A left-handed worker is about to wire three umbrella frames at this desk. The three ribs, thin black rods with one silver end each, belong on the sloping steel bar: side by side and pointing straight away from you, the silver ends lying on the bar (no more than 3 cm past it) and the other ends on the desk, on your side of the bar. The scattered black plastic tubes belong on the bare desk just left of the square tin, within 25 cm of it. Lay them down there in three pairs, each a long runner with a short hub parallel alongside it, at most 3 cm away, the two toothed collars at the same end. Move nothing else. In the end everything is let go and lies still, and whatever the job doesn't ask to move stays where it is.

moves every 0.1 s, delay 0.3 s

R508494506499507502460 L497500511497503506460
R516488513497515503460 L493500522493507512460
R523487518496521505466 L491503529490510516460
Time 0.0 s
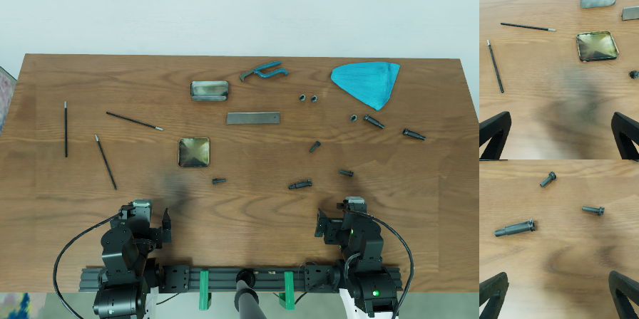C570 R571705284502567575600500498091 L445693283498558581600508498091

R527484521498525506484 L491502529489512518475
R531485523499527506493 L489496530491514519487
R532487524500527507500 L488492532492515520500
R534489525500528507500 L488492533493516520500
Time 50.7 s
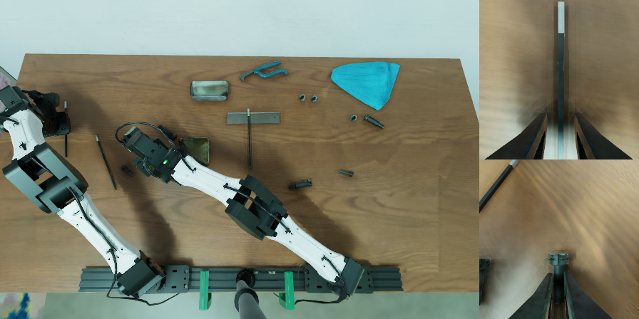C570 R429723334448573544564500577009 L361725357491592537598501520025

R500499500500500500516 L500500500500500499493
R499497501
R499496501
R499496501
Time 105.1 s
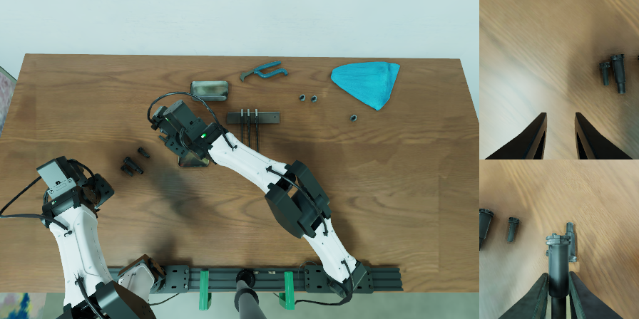C570 R451703340446575539554495584017 L407698295474590535575496566025

R479507502500507503490 L496502493501501503500
R477507502500507503490 L496501492501501503500
R483507499500506502490 L497500495
R487509498500505501490 L497500496
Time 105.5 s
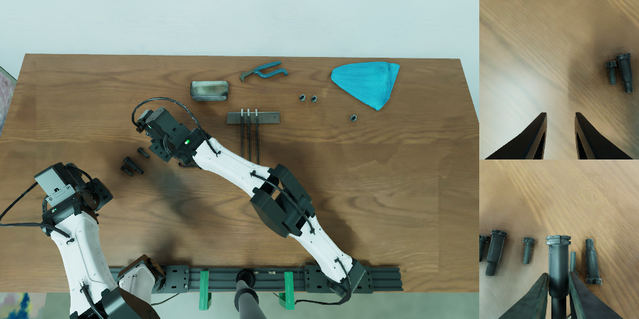C570 R442706339445573540557498582017 L406698293472589535576498565025

R491508500500505501490 L498501496501500502500
R492508502501505501490 L498502495
R492508502501504501490 L498501496
R491507501501503501490 L498501496
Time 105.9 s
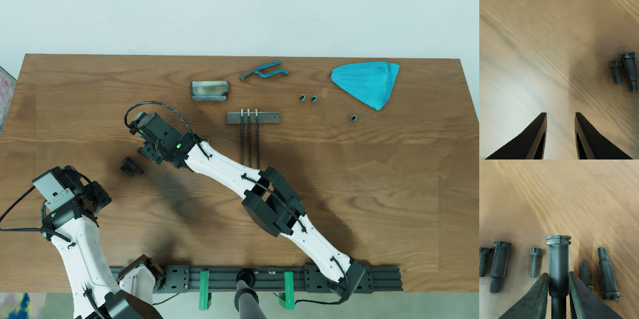C570 R437709338445573541559500581017 L405698291470589535576499565025

R491505501501503502490 L498501497501500502500
R491504501501503502490 L498501497
R491504501501503502490 L498501497
R492501501502503502490 L498501497
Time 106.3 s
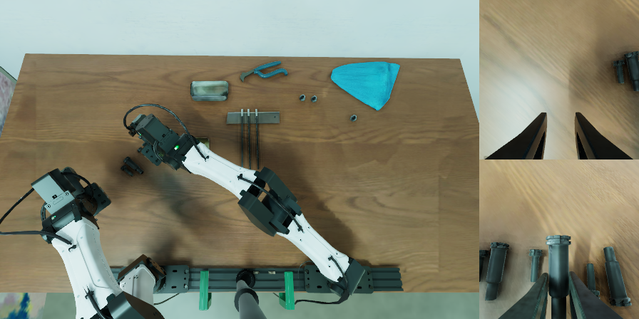C570 R436713338446574540560500580017 L405698290470588536576500565025

R494499501502503501490 L499501498
R495497502502503501490 L499502498
R495497502502503501490 L499502498
R496499502502503501490 L499502498
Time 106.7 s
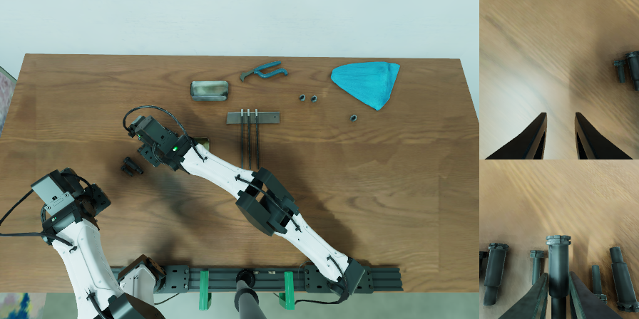C570 R435715338446574540561501580017 L405698290469588536576500565025

R497501501501503500490
R498501500
hold
R500498501
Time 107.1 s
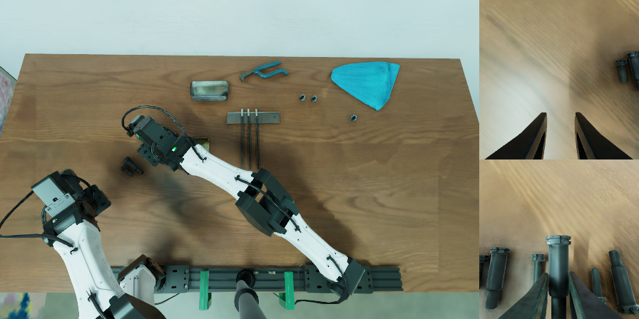C570 R434714338446573542562501579017 L404698289468588536576501565025

R500498501
hold
hold
hold
